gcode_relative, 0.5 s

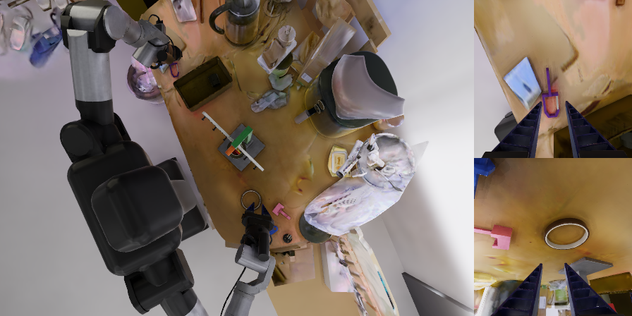R 313 -200 70, 29 40 -87, -78 63 3, 35. L 262 499 71, 15 24 -96, 94 -35 6, 38. Camera 281 -58 1347, 3 5 -100, 90 -44 1

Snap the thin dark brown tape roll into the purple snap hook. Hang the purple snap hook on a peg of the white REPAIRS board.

T1 G91 G1 X2.9 Y-9.4 Z-8.7 A-2.9 B0.8 C-0.4 S34.3
T2 G91 G1 X-1.3 Y-2.1 Z-8.0 A4.4 B0.6 C2.8 S38.8
